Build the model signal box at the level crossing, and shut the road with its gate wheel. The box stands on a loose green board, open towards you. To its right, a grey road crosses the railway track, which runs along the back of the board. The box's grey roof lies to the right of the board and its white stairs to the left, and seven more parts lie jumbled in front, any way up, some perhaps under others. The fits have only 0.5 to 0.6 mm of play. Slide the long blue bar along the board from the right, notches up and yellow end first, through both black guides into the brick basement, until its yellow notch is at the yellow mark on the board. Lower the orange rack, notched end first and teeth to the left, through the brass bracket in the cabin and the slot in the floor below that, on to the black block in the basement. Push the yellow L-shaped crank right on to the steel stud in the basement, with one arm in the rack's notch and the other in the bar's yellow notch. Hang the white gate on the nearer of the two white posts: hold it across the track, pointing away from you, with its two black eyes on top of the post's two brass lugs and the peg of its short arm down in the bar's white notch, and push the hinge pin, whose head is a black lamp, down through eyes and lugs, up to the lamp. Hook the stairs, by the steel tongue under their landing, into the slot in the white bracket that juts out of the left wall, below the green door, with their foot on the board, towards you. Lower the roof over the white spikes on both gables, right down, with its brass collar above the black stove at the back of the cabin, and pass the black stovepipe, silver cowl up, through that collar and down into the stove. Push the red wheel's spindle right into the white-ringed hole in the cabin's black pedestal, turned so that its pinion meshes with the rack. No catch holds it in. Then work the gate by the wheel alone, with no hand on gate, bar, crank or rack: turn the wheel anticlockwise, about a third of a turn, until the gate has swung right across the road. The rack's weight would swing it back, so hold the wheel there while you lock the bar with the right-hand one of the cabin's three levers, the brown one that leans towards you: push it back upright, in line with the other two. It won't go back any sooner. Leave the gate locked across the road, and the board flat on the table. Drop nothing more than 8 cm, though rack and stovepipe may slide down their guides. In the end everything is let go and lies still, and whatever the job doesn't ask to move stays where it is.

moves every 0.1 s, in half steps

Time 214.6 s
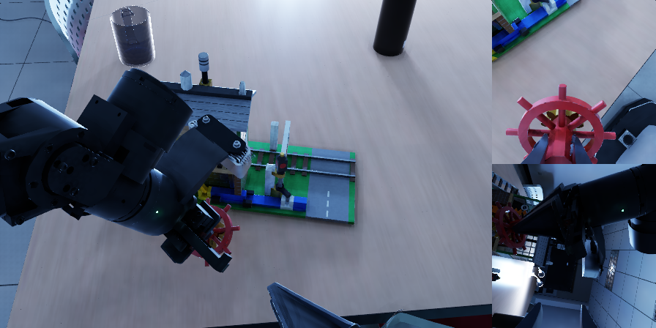C546 R507595305448495585487402487024 L488612335537584540568506427016

R565494491484496521500 L518510551536502495490
R568498497482496525500 L515516565542500495490
R553502514480494529500 L509516573548500496490
R534502529478492530500 L503514574548498498490
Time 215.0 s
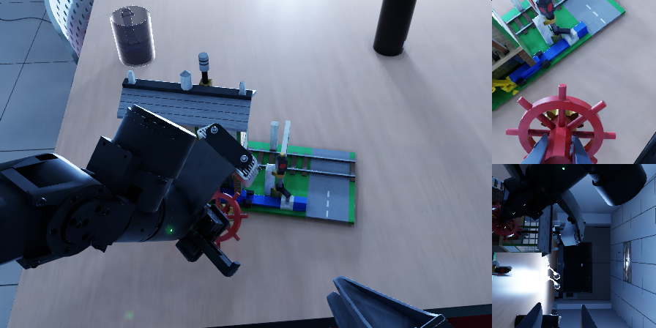C546 R519592306446494584506400497024 L490618345538572558567522429016

R519502536478490532500 L493510568548498498490
R513502537476488532500 L488506561548496498490
R515502537476486532500 L482500551548494500490
R518504533473486534500 L477494544548492502490
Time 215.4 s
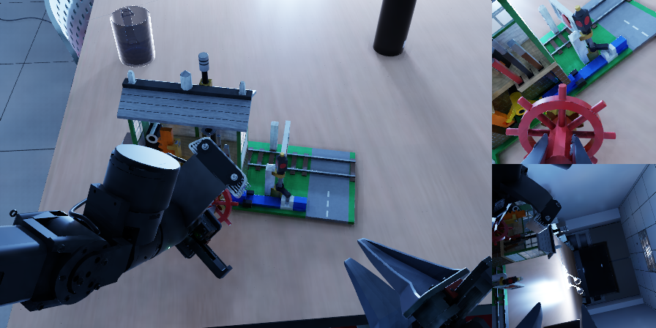C546 R524591314443493582528405512024 L486623354536554576569540439016

R520504528471486534500 L469488536548492502490
R522508524472486532500 L462484527548490502490
R523510520470486532500 L458478521546488501490
R523512516468486532500 L455474517544486501490
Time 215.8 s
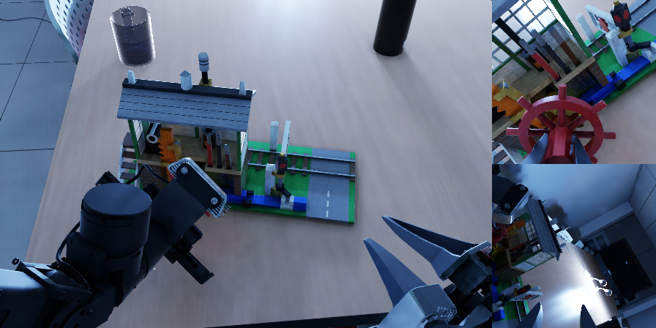C546 R530590319439494579547416529024 L478625357529534589570556455016

R525514512468486532500 L453474517542486501490
R525514508468488532500 L451478516542486501490
R526514502466488530500 L449478518540486501490
R526516500464488529500 L449478518538486501490
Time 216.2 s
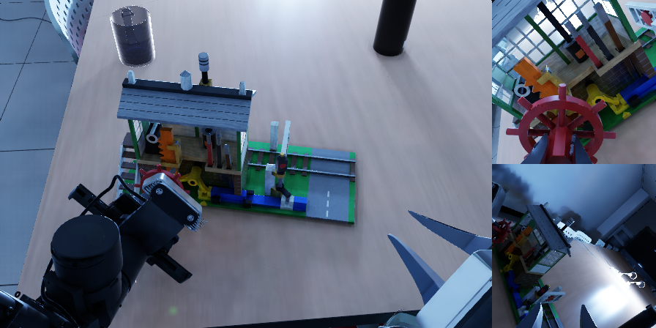C546 R536591321436496577560434546024 L469625360521515597571566474016

R524516498464488529500 L455476517534488500490
R522514496464488529500 L463476515528490500490
R512512503466490530500 L477476516522494500490
R499510512468490528500 L489482519516498499490
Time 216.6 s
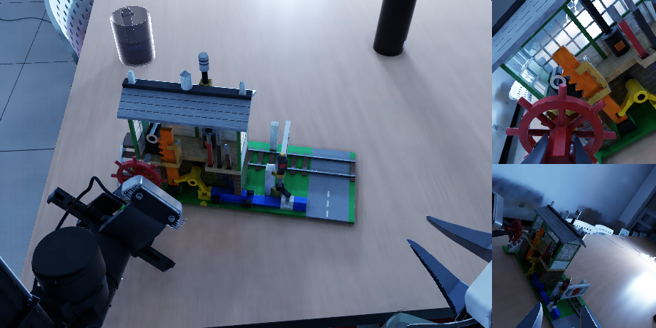C546 R540594322432500574566457561024 L462624363514503599571569488016

R482506533472492526500 L499484516510500499490
R470504548476494526500 L501486512506502498490
R462504555480496525500 L504488506
R460504555484496525500 L502492502
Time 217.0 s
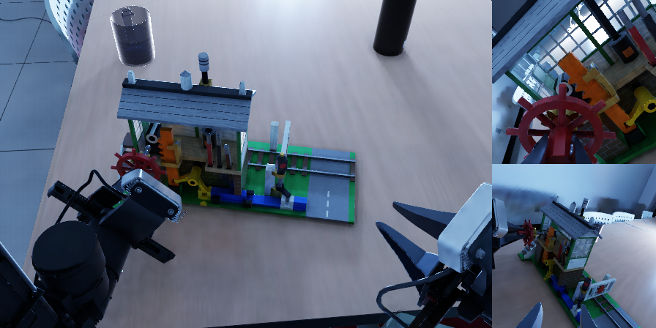C546 R534598331429504571568478570024 L462623365514500599571569489016

R473498536491498517500 L502496502
R476504532493498518500 L502494500
R473514536491498517500 L502494500
R475520534489498517500 L502494500
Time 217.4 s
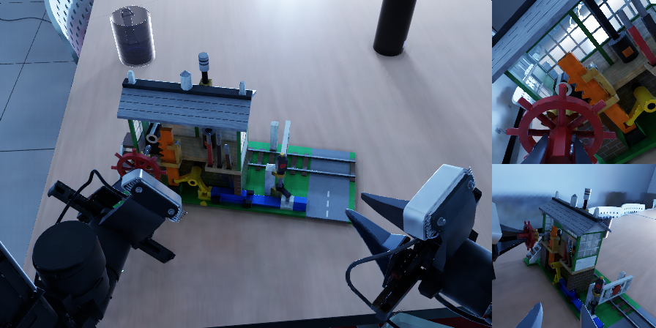C546 R528603338428505569569490572024 L462623365515500599571569489016

R480510525493500516500 L502494500
R483508519495500514500 L500494500
R487510515495500510500 L500494500
R491508513497500508500
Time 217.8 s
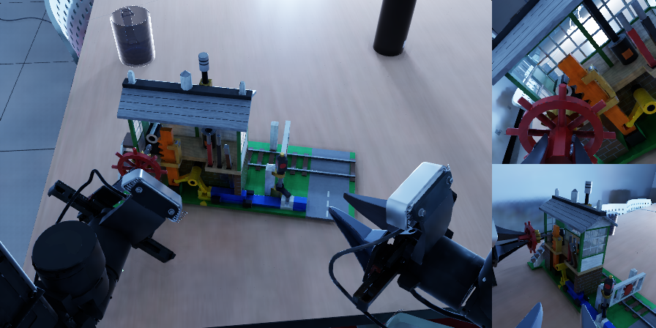C546 R525607341427504568568498573024 L462622365515500599571569489016

R493506512497500508500
R495504510498500506500
R493504508498500506500
R493506508498500506500
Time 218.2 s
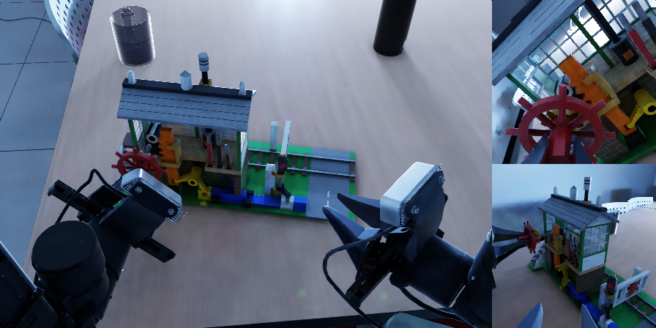C546 R524609342427503568568501573024 L462622365515499599572569489016

R493508508498500506500
R496504506
R500500504
R502496504
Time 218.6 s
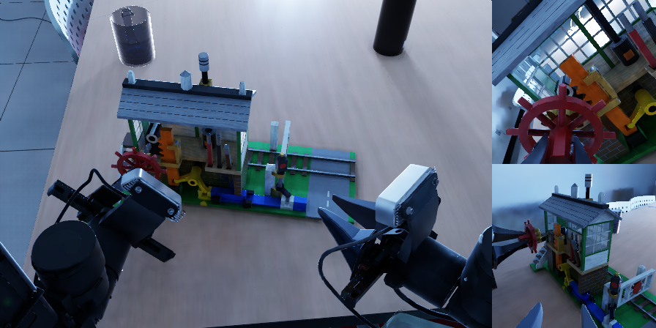C546 R523610343426502567567503574024 L462622366515499599572569490016

hold
hold
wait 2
L500500502
L502500502
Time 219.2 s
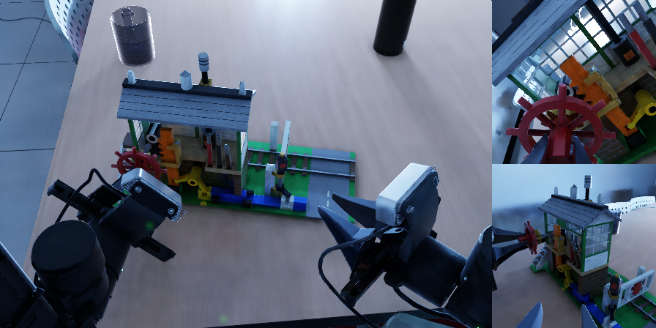C546 R523610343426502568568503574024 L462622366515499599572569490016

L504500506
L501500510
L501504510
L503510510
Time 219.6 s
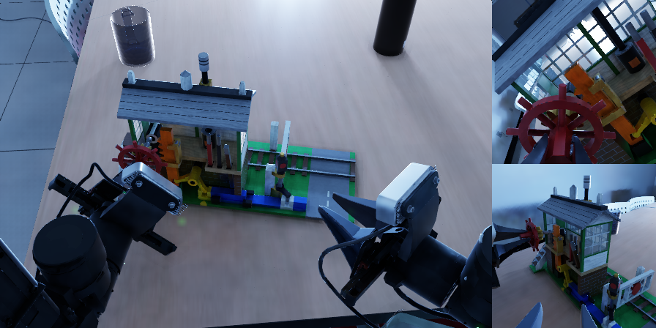C546 R523610343427502568568503573024 L463620367515498599572569491016

L502510506
L502510502
L502510500
L502508502
L502508502
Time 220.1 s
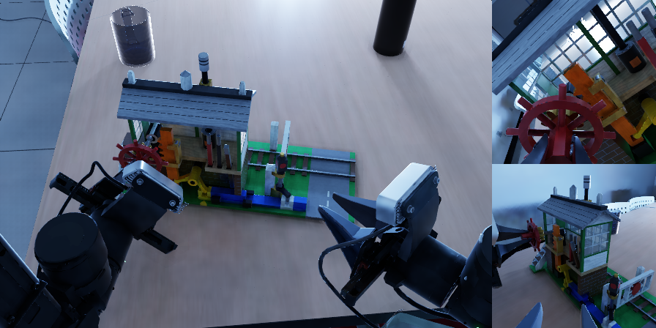C546 R523610343427502568568503573024 L463621368515498599572569491016

L502508500
L500508500
L500504500
hold
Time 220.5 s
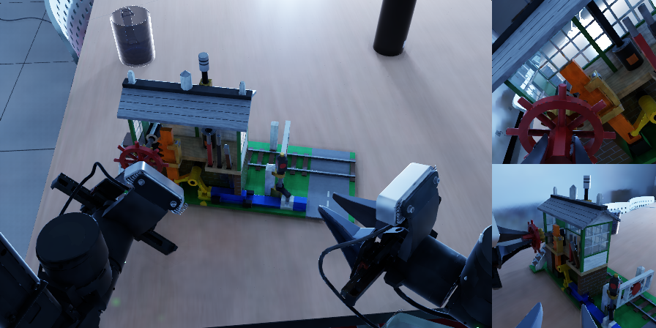C546 R523610343427502568568503573024 L463622368515499599572569490016

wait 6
L500500500
L500500502
L500500504
L501502508
L501502508
L501500508
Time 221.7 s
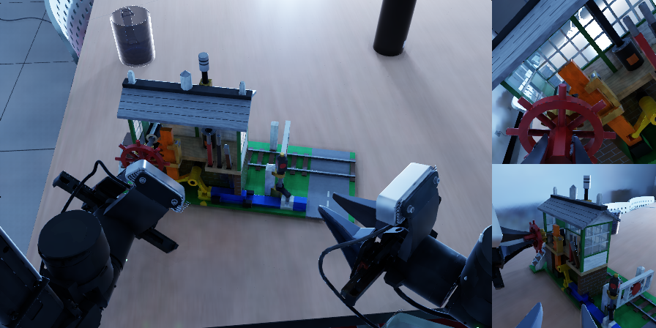C546 R523610343427502568568503573024 L463622369515499599572569490016

L501500508
L502500506
L502500504
L500500504
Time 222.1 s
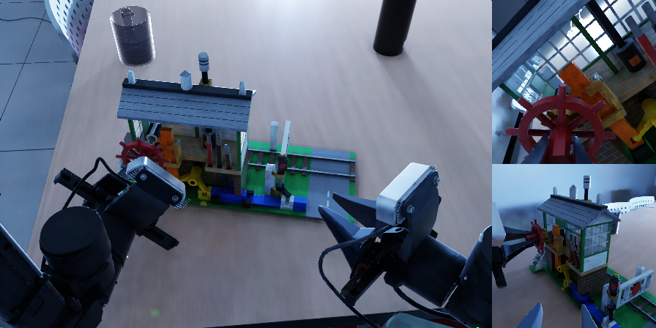C546 R523610343427502568568503573024 L463622370515499599572569490016

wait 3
L500500502
L500502504
L501502508
L501500510
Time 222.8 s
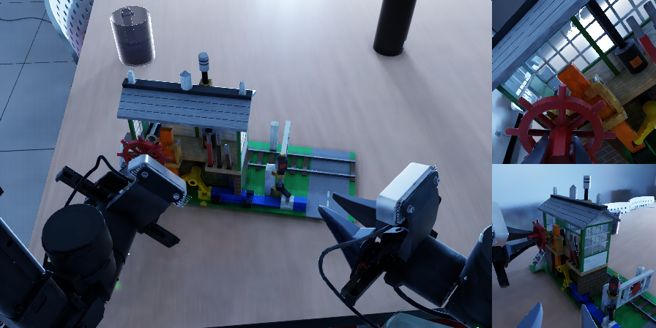C546 R523610343427502568568503573024 L463622371515499599572569490016

L501500512
L503500512
L503500512
L501502512
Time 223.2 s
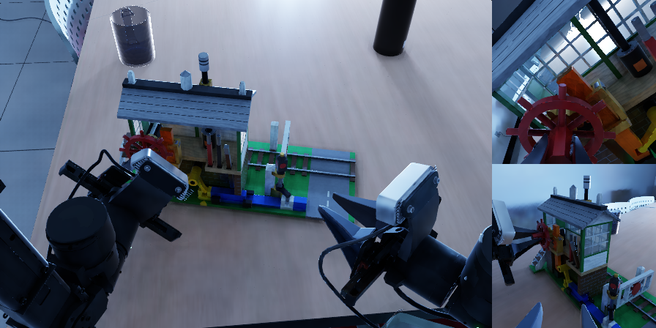C546 R523610343427502568568503573024 L464622374515499599572569490016

L501502510
L501500510
L502500506
L500500504
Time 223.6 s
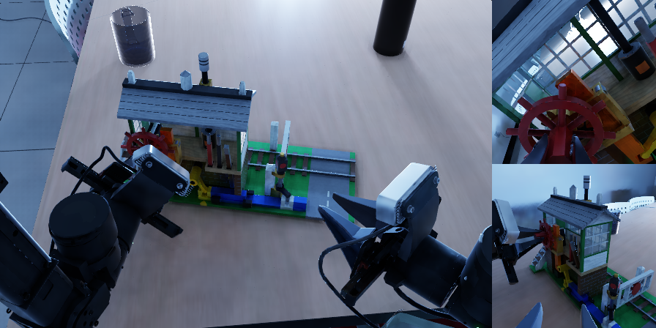C546 R523610343427502568568503573024 L464622375515499599572569490016

hold
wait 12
R500500500498500500476 L500500504498500496490
R500500500498500500476 L500500504499498492490
R500502498498500500489 L500500504495498482490
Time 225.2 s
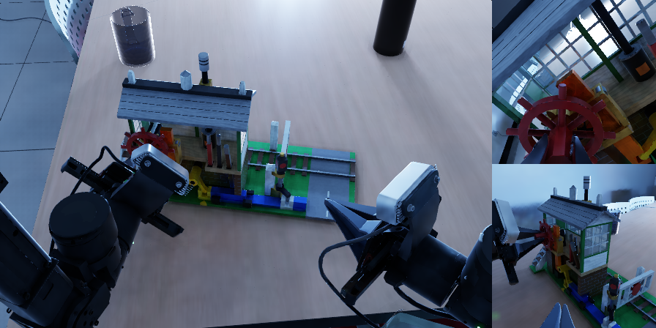C546 R523610343427502568568504573000 L464622375515499599574566489016

L500500504494498471490
L500500502493500463490
L500500502493500459490
L500500502491500457490
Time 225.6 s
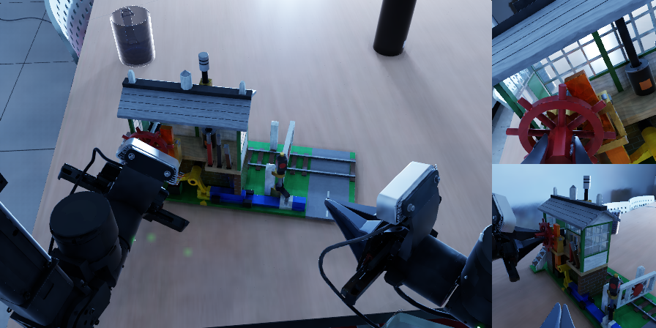C546 R523610343427502568568504573000 L464622375514500599587548488016

L500502502491500455490
L500502502491500455490
L500500502493500455490
L500502502491500455490
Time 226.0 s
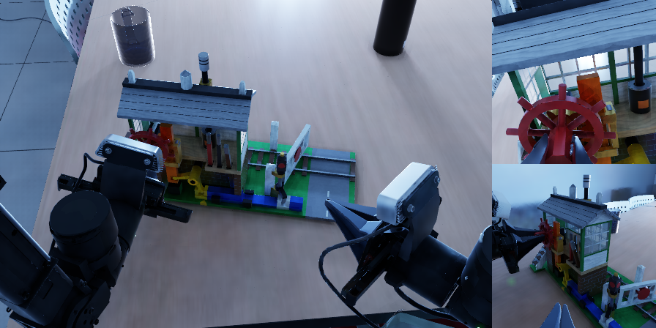C546 R523610343427502568568504573000 L464622375514500599596525486016

L500502502491500455490
R495502508496502502500 L500502502491500455490
R493502514494504504500 L500502502491502455490
R486506525485508507500 L500502502491502455490
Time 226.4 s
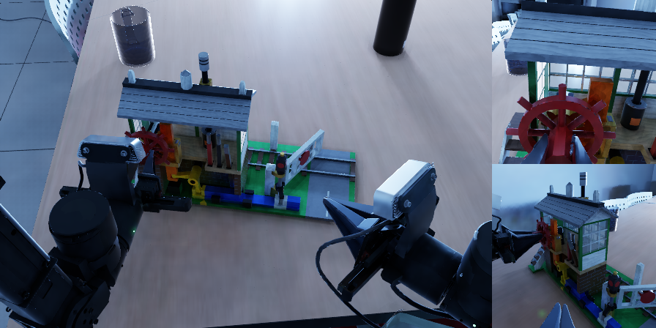C546 R523610344428503569569506572000 L464622375514500599599497486016

R479506535477512510500 L500502500491502455490
R475512544471516512500 L500502500491500455490
R472516548467520514500 L502502500491500455490
R471518546465522513500 L500502500491502455490
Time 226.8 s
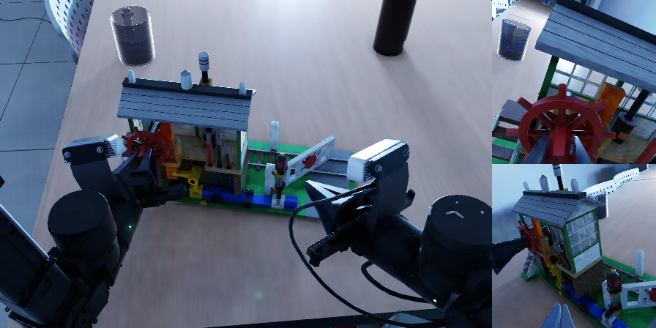C546 R517612353435511575575525561000 L464622375514500599593465487016

R469518544467524514500 L500502500491502457490
R469520542467526514500 L502502500491502457490
R469520540469526516500 L502502500491500455490
R467518534471528516500 L502502500491502455490
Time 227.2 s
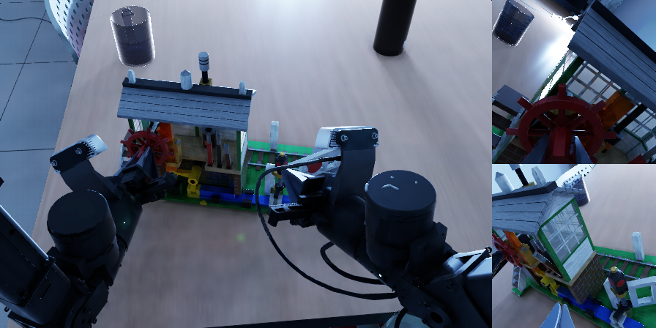C546 R511615361447522582581542542000 L464622375514501599580441489016

R466518530471530514500 L500502500493502455490
R466516526473532514500 L502502500493502455490
R468518524475534514500 L502502500493502455490
R467518518479536515500 L502502500491502455490
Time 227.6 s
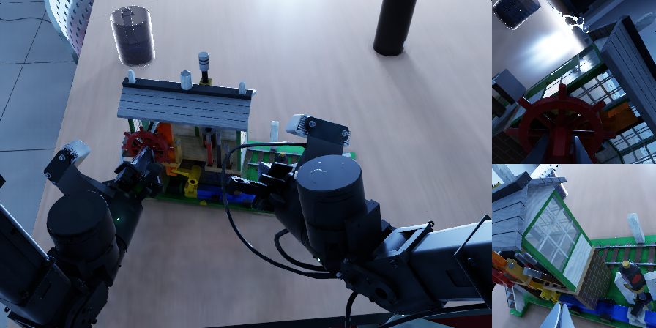C546 R503618366461531587582554517000 L465622375515501599560420492016

R465514513481536515500 L502502500491502455490
R466508506485538513500 L502502500493502457490
R466506502487540513500 L502502500493502457490
R468504496493540514500 L502502500493502455490
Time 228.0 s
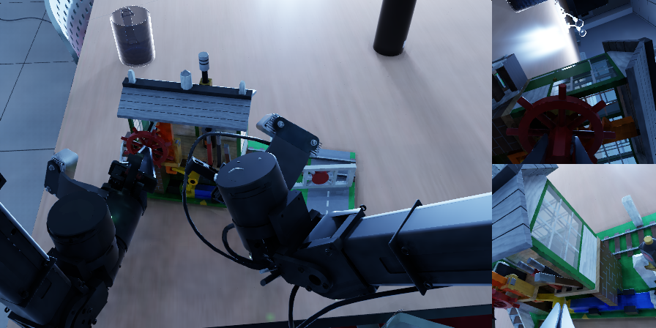C546 R495619367479536591578562494000 L465621375515501599535406495016

R475502492497536512500 L502502500493502459490
R486500495499526508500 L502500500494502471490
R492494501500520504500 L502502500496502474490
R491494507502520504500 L502502500494502471490
